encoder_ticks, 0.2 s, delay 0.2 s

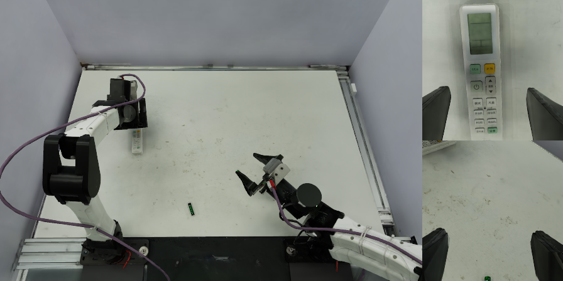R joints 51 38 7 34 6 -12, 205 -91 190, 71 70 6, 68 -70 21, 63. L joints -4 103 71 -25 -4 -8, 422 289 75, 54 4 -84, 8 -100 1, 62. Camera -159 13 945, 51 0 -86, -1 -100 -1
2633,2484,2131,2433,2120,1910,63,2003,3222,2851,1762,2007,1962,62

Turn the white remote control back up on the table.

2630,2483,2134,2422,2117,1912,62,2007,3225,2863,1760,2006,1967,62
